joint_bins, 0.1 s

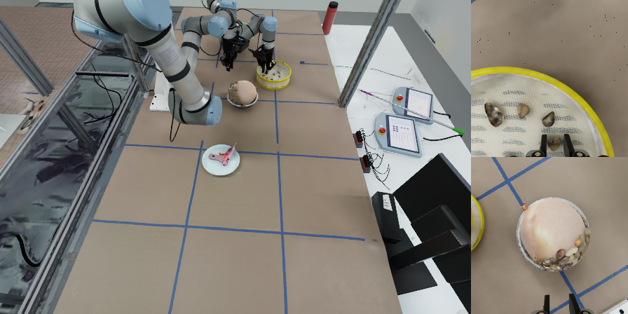R joints 22 -37 107 -119 105 105, 322 8 211, 0 0 -100, -51 -86 0, 27. L joints -41 -125 -84 -100 -118 66, 532 223 45, 0 0 -100, -82 58 -1, 24. Camera 422 -1139 995, -3 58 -82, 100 6 0

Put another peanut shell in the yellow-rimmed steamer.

128 128 128 128 128 128 80 127 128 127 130 128 128 71
